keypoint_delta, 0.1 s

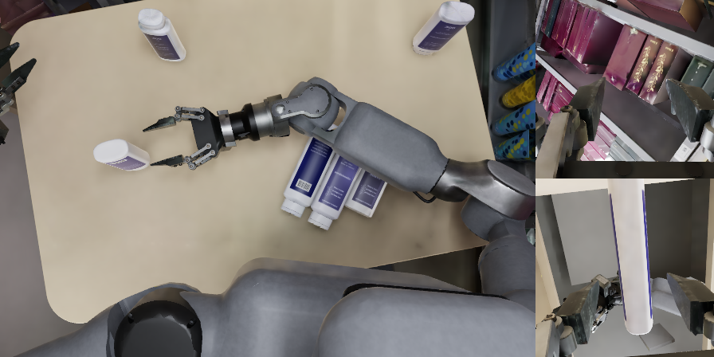R -203 925 125, -97 1 -24, 24 0 -97, 61. L -377 787 247, 68 8 72, -69 40 61, 52. Camera 1045, 0 100 7, 100 0 0

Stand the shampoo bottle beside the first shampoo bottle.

R490501499501500495498500504 L500500500497502503503498497
